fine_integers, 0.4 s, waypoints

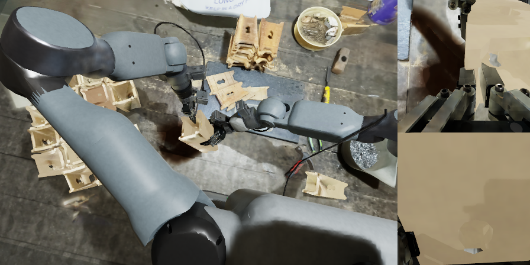R 256 242 228, -33 76 -56, 92 14 -36, 82. L 304 268 253, -37 -33 -87, -90 -10 42, 7. Camera 86 226 1069, 21 2 -98, 21 -98 3
25557,24219,22799,-15718,-15238,-4107,8215,30394,26800,25286,20128,-16814,-970,708

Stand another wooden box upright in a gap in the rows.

28181,14836,27423,-15974,-15506,-4093,10112,30551,35759,28086,19298,-19639,-1332,0
